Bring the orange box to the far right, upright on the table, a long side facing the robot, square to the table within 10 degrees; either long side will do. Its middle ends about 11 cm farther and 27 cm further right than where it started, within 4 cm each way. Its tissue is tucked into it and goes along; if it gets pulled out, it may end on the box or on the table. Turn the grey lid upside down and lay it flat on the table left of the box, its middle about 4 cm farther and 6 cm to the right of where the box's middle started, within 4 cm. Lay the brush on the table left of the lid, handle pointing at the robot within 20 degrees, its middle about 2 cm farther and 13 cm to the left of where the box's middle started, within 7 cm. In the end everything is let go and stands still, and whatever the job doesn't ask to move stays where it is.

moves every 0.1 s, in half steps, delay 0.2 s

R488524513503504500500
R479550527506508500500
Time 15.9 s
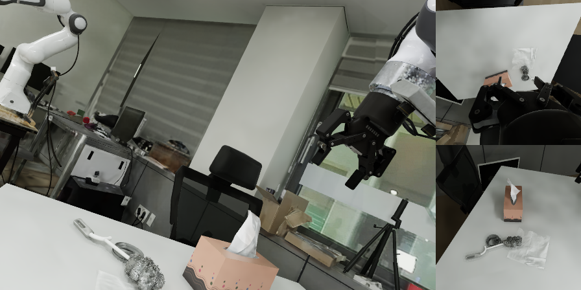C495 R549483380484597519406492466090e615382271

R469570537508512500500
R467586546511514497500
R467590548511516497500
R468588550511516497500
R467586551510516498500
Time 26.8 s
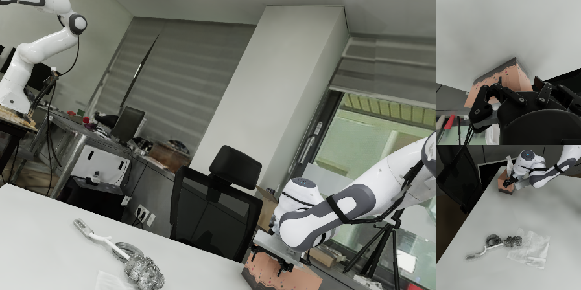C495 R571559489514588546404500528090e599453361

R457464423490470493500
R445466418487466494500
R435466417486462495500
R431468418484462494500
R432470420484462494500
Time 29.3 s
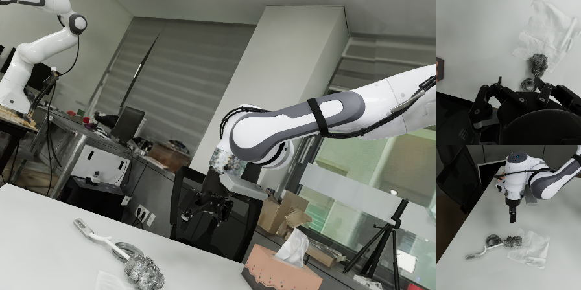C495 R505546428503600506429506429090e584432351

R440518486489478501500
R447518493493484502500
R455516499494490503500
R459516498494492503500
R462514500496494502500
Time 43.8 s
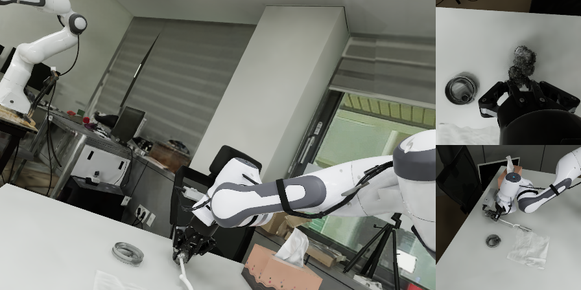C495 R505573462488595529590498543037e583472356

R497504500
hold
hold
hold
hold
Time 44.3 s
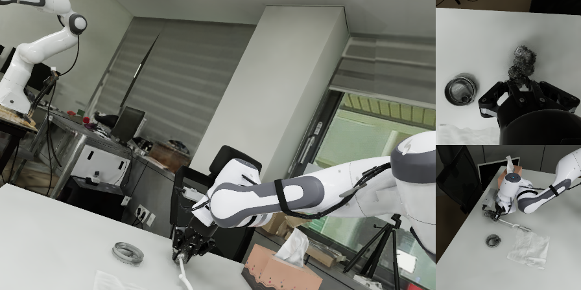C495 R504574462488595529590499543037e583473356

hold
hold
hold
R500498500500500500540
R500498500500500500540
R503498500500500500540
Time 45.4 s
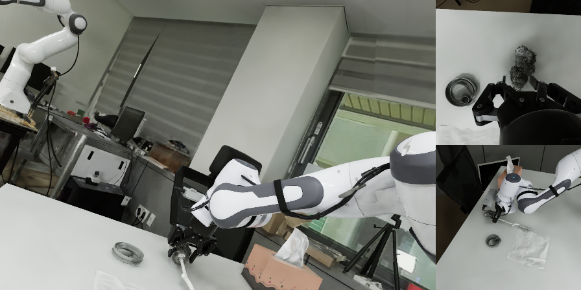C495 R504574462487595529590499543074e582473356

hold
hold
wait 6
R504454496501496496500
R505410491504492493500
R505390483515500484500
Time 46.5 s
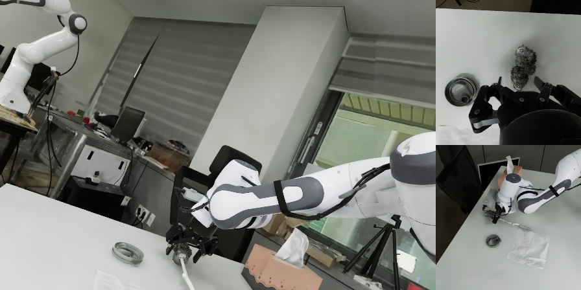C495 R504574462487595529590499543089e583472356

R507384477527508476500
R499404456538514473500
R490422437544516475500
R475444421547516483500
R464458411549514490500
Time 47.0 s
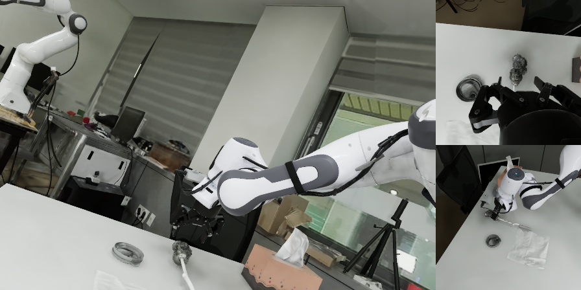C495 R502558461495591542591486540089e582455356

R471468428538508497500
R462472428537504504500
R454474429537502512500
R453476439535500512500
R443484429532496518500
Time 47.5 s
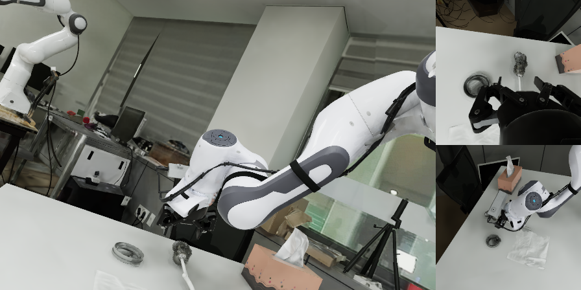C495 R498555448503577564592473527089e572441348

R431488424532492524500
R434488432528490526500
R430498428524488530500e466488466
R427502431520486532500
R429502438520486532500
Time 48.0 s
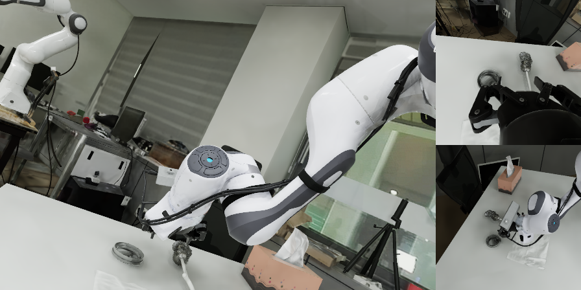C495 R492557436495564577595479524089e565436341

R432502447516486528500
R435498455512488522500
R436496464511488518500
R438494471511490515500
R439494475509490514500
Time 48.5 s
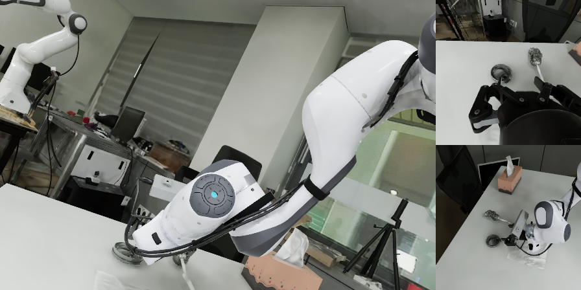C495 R487562426481558579595492529089e562436338

R438494476509492514500
R439494478509492514500
R438496479511492512500
R438496479511492512500
R440494480509492511500
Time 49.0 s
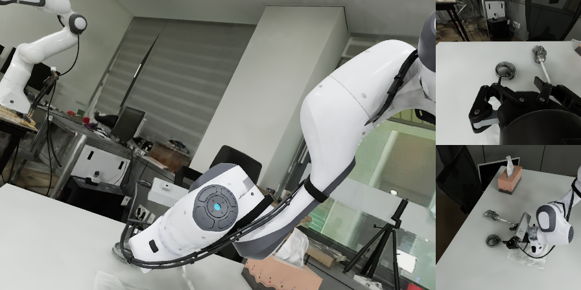C495 R485563423476556579595497532089e561436338

R441490485508492510500
R444488490509494508500
R446486491509494508500
R447486493509494508500
R447486493509494508500
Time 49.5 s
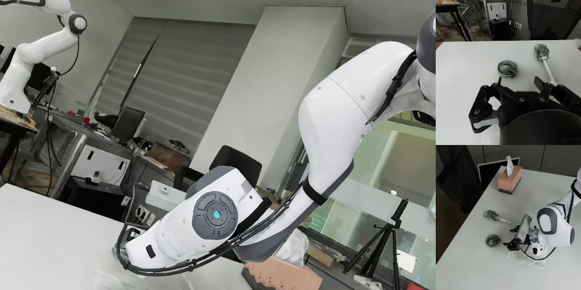C495 R484565421474556579594498533089e561437338

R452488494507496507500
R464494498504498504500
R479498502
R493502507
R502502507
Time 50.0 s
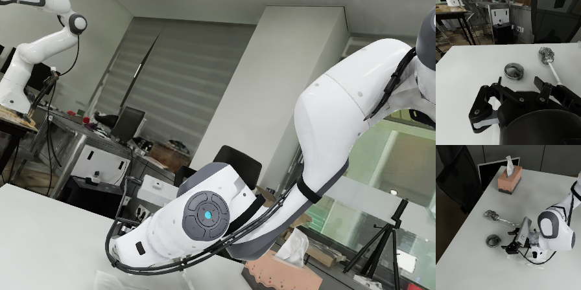C495 R478563420470552580594500535089e560438337

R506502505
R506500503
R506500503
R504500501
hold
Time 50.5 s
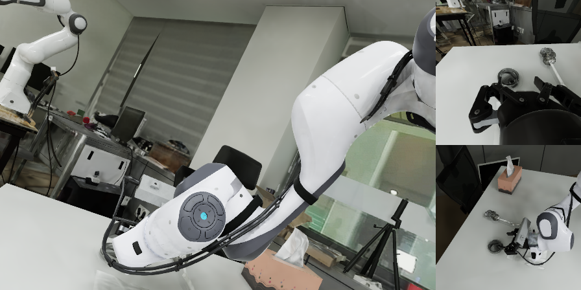C495 R477563420470551580594500535089e559439337

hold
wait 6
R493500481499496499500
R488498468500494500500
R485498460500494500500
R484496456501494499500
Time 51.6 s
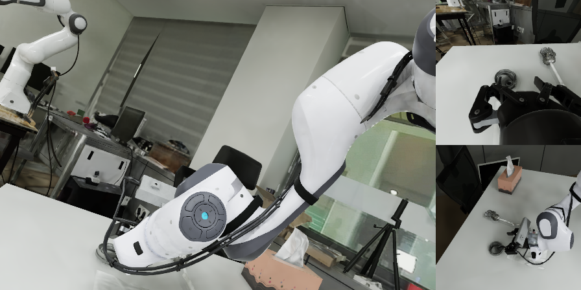C495 R477563420470552580594500535089e559439337

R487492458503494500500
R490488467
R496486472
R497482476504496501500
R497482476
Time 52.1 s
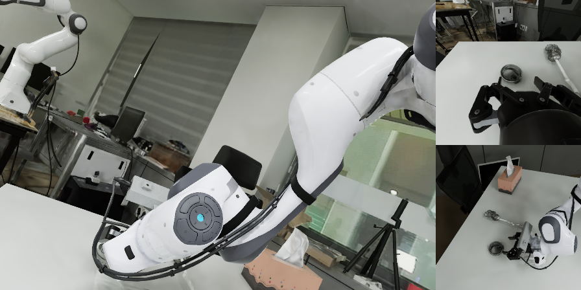C495 R474565414468553578592500538089e558439336

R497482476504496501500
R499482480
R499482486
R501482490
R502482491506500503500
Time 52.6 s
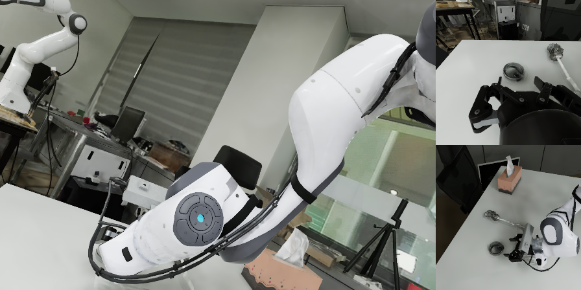C495 R473565411466554577592500540089e558438335

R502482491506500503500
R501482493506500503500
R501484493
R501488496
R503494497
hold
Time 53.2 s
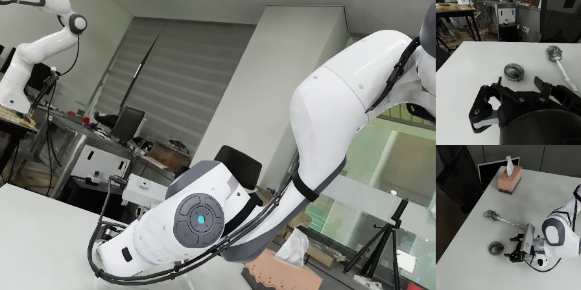C495 R473563410466552578591499541089e558437334

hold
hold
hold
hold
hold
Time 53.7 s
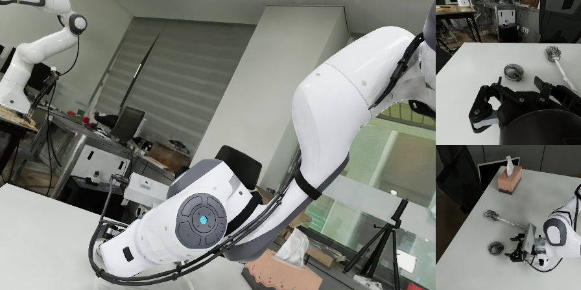C495 R473563410466552579592500540089e558436334

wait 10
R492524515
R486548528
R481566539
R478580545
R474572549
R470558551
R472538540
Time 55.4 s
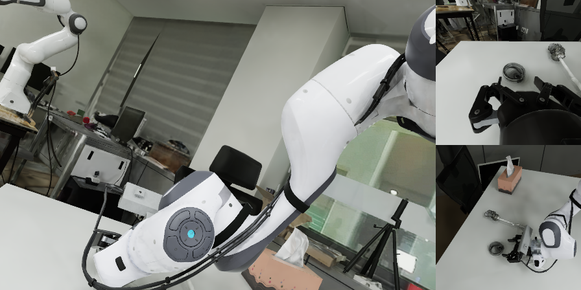C495 R472569414466551579592500539089e556443336

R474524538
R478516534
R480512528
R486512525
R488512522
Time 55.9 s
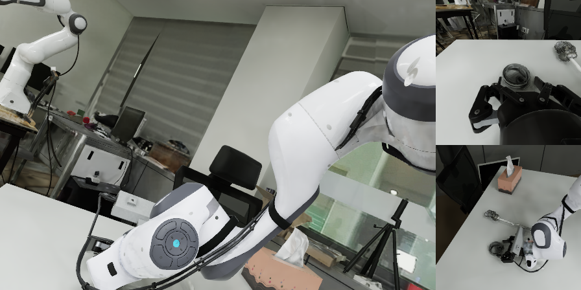C495 R468575421466550580592500540089e556454338

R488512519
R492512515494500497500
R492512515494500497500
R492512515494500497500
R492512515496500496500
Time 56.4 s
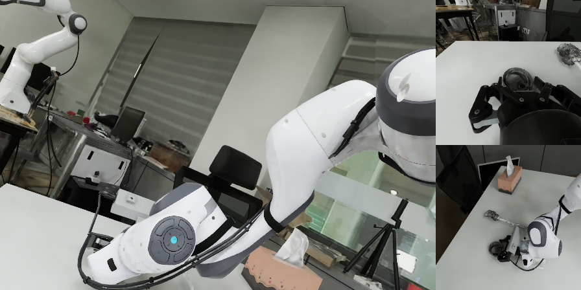C495 R466575425465549579591500540089e556458339

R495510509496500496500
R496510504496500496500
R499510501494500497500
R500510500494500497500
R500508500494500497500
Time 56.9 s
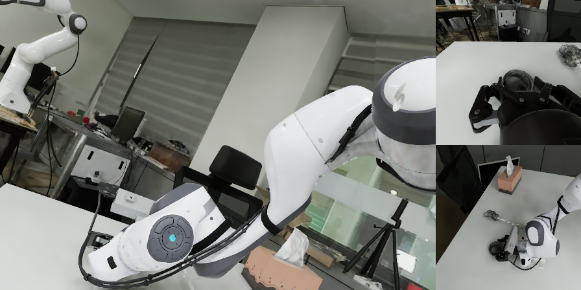C495 R465575427465549579591500541089e557460339

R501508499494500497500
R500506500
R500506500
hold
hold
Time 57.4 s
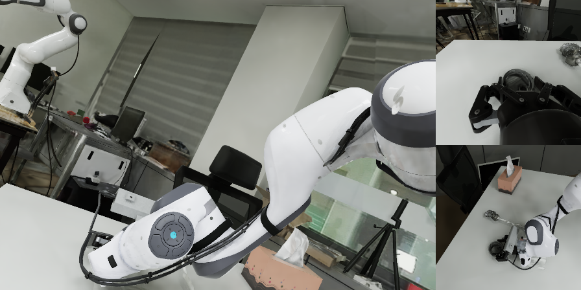C495 R465576427465551578591500541089e557461340

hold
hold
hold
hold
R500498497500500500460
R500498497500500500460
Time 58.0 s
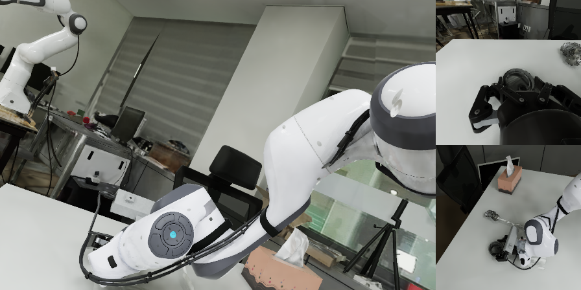C495 R465576427465552578591500541089e557461340

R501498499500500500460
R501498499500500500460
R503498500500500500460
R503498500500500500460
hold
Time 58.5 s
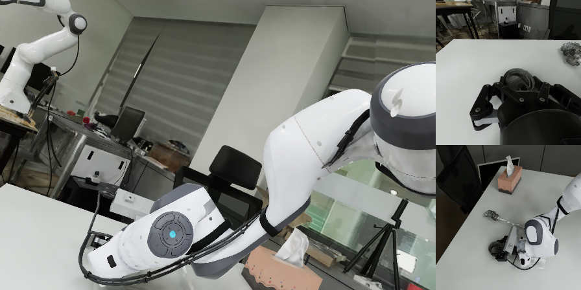C495 R465576427465552578591500541083e557461340

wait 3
R503478494499504504490
R505458488498506509490
R508446485493514520490
R511436485487520529490
R515436487486526536490
R518438486485528538490
R519440485486528539490
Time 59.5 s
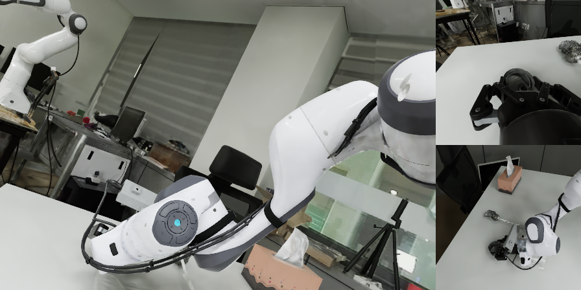C495 R464571426465553577593511535083e558456340

R519442485486528539490
R518442484486528539490
R518440484485528540490
R515454489492520530490
R515466495497512519490
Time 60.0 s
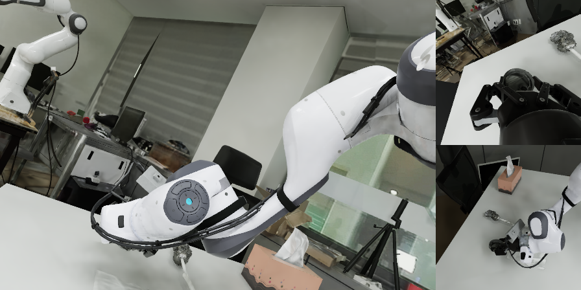C495 R465562424465553577592536517083e561447341

R515480498502506510490
R511486499503504506490
R510488501504504504490
R507488501504504504490
R504488501
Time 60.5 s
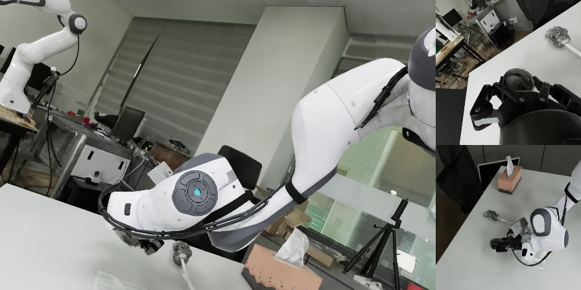C495 R467559422465554577589544510083e563443342

R503490500
R501494501
hold
hold
hold
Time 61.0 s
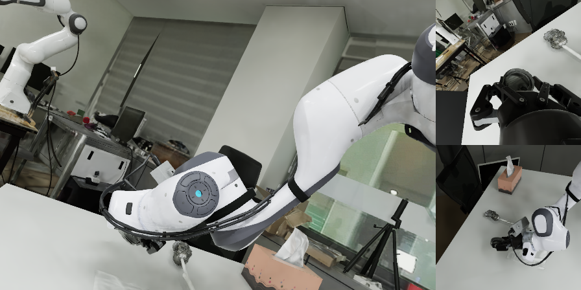C495 R468557422465552578589546509083e563441342

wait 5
R519492509495508512490
R538480515488518525490
R558470520483526533490
R569460522481530536490
R573456520481532539490
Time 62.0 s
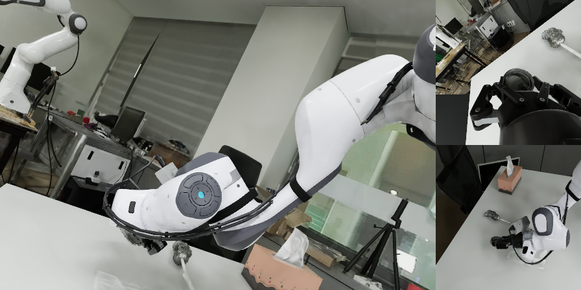C495 R470557424466551579586552503083e564440342

R573454515479532541490
R571458513481532542490
R571460513481532542490
R570462518482532541490
R570464521482532541490
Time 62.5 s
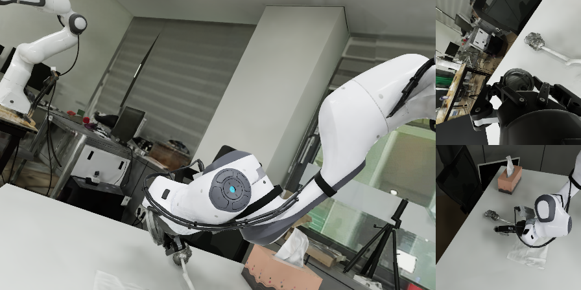C495 R483551430469552579568570480083e573433345

R569468522484532542490
R568470524484532542490
R567474528484534542490
R567476531484534542490
R564478534485534543490
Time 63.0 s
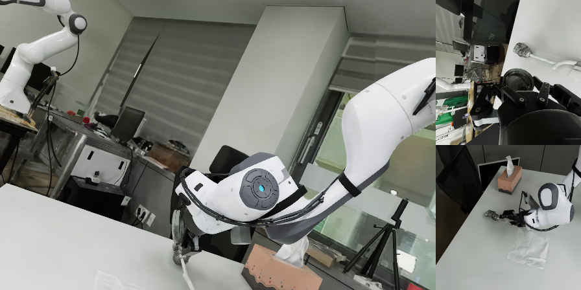C495 R496546435472553580542581460083e582428348

R563480535485532543490
R561484537485532543490
R561486539485532543490
R560488541485532543490
R557492541484532545490e546502515
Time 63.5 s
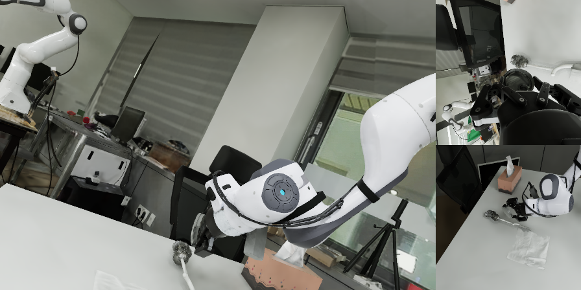C495 R509544442476554581510584447083e591426350

R556496543484532545490e546508515
R553498543484532545490
R552496544484532545490
R551498548485532546490
R551502551485532546490
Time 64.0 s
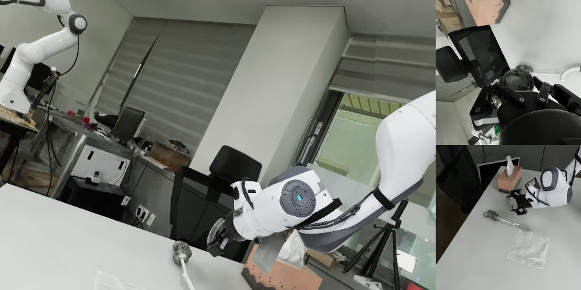C495 R522543450480554582475578442083e599426352

R551506554485532546490
R549512556485530546490
R547514559487530547490
R545522560487532547490
R544528562487532547490
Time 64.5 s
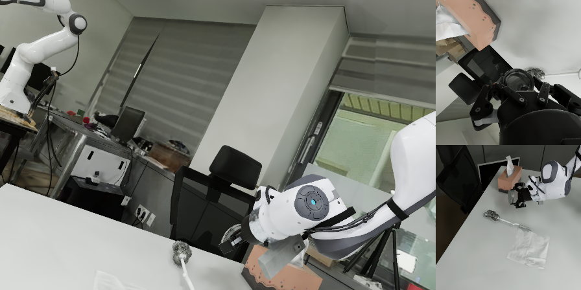C495 R534543458483555582444563446083e608428355

R540536560487532547490
R536542562488532549490
R533548562490534547490
R530554562490534547490
R529560561490534547490
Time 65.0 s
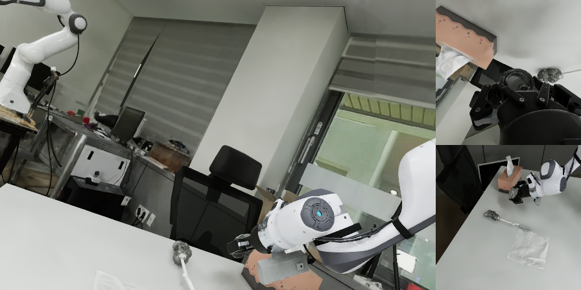C495 R544548466486556582419541458083e616436358

R526564561490534547490
R524568560490534547490e516604518
R523572558492534547490e511606515
R520566553493528537490
R515560549496520529490
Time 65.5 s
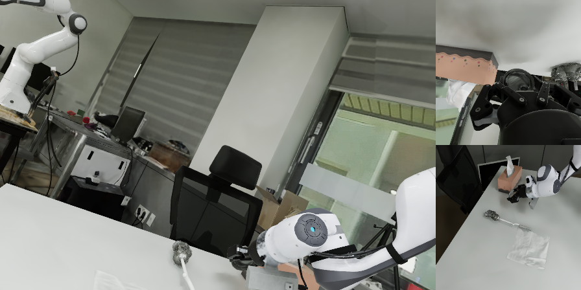C495 R549558473488557581404515476083e620448361

R509552538497512519490
R504546531498506511490
R500542521499502507490
R499540516e479540502
R500540508e477530501
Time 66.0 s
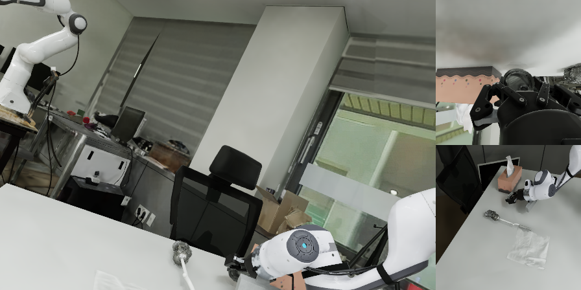C495 R552568477490557581401502486083e620459362

R503540503497500503490
R507546493
R510556482492500500490
R514564472489500501490
R515572462487500499490e484516499
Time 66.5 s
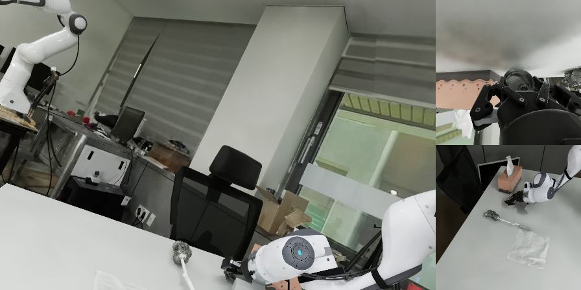C495 R551571478489556582401500486083e618462363

R518578454484500499490e483512501
R517582445483498498490
R517582445483498498490
R518586438480498498490
R521588432479500500490
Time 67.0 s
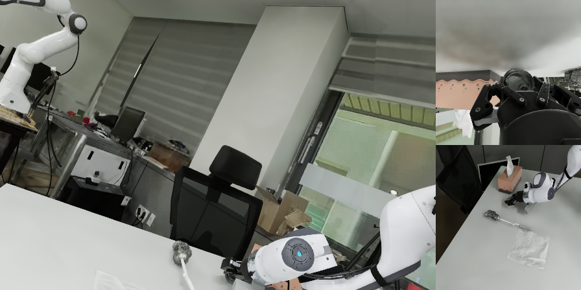C495 R551571478489555582401501486083e616461363

R521590430479500500490
R522592425477500498490
R522592422477500498490
R522592425477500498490e497508500
R522592425479500500490e497508500
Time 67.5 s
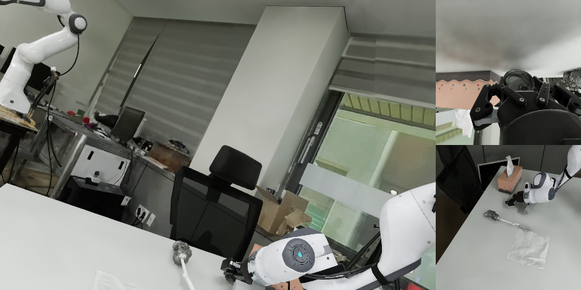C495 R551571476489556582401501486083e616460363

R523590427479502500490
R522584437482502500490
R522570452484502499490
R520554466487502499490
R517544475490502499490
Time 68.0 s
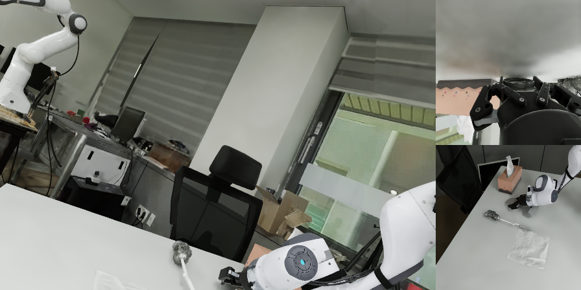C495 R551577470488560579401500485083e615459363

R517544475490502499490
R517544475490502499490
R517544475490502499490
R517544475490502499490
R508524488490502499490
R500502500490502499490
R500504500490502499514
R500504500491500498507
R504504501493498496507
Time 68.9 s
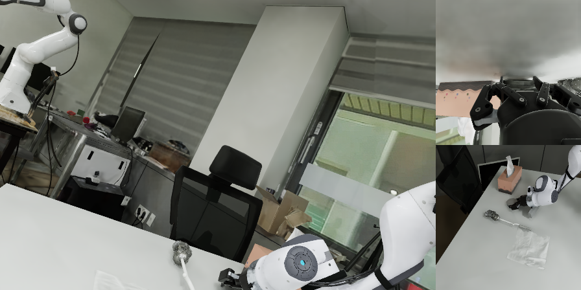C495 R551578469489561579401499486083e615459363

R506504503494498497500
R507502507496498496500
R507500507
R507500507
R503500506
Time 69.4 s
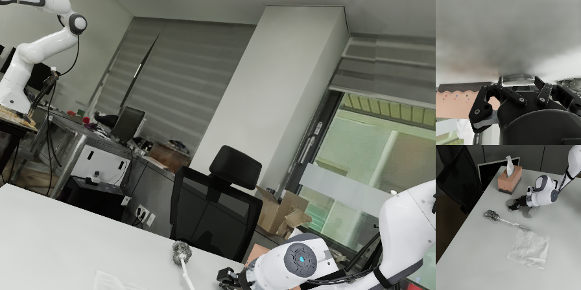C495 R551578468489563577401499486090e615459363

hold
hold
hold
R502470486
R504438474
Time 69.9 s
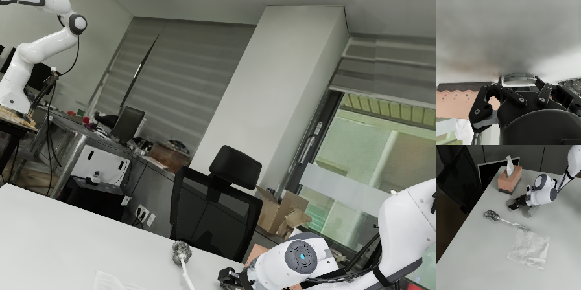C495 R552578469489563577401500486090e614458363

R508402456492500500500
R513378438483502498500
R520364424477500495500
R525362412476500494500
R532366405474500493500
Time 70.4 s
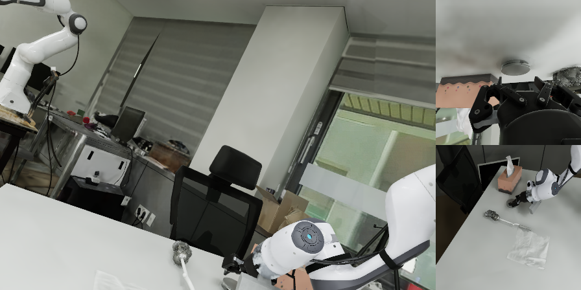C495 R550567467489567574401499486090e615447361

R535372399473500491500
R533414419481500491500
R529452438488498492500
R525488455493498493500
R518510465494498495500
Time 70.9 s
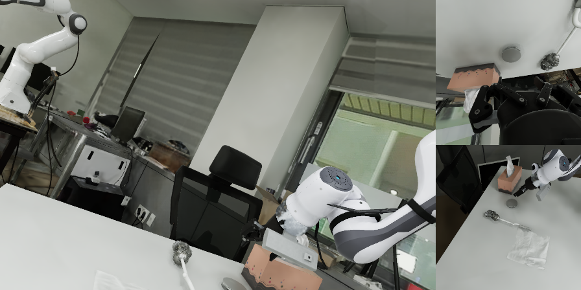C495 R551543456490576564401498487090e615424353

R513514474
R509512478
R506506484
R504498493
R500494497
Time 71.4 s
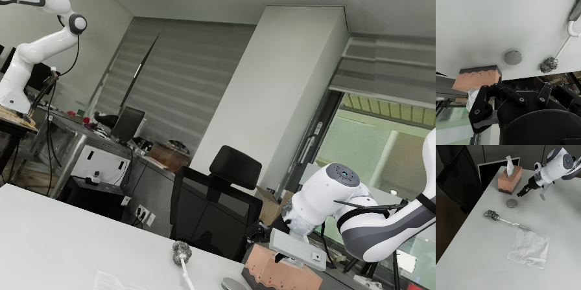C495 R554543452491578562401500486090e616420351

R497492500
R496494502
R497498503
hold
hold
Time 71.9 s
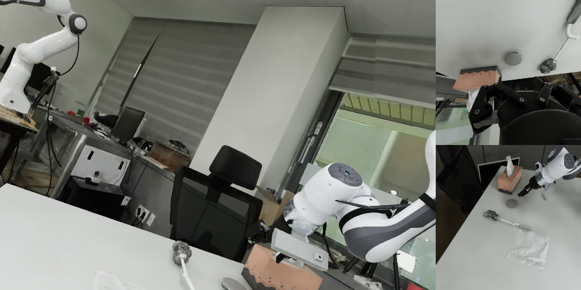C495 R554542451491578561401500485090e616419350

hold
hold
hold
hold
hold
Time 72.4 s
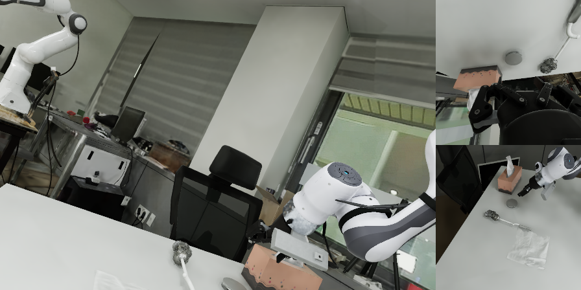C495 R554542451492578562401500486090e616419350

hold
hold
hold
hold
hold
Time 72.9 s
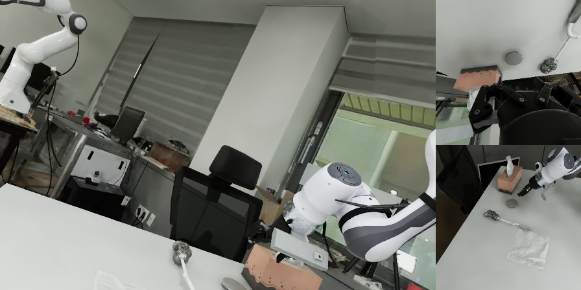C495 R554542451492578562401500486090e616419350

hold
hold
hold
hold
hold
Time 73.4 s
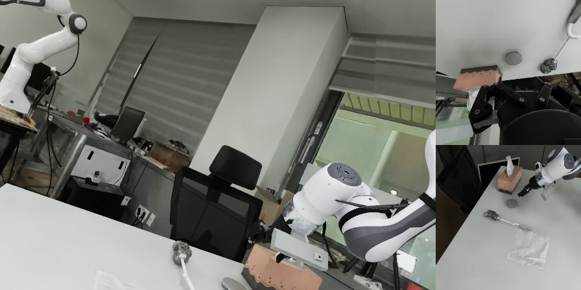C495 R554543451492578562401501486090e616419350

done
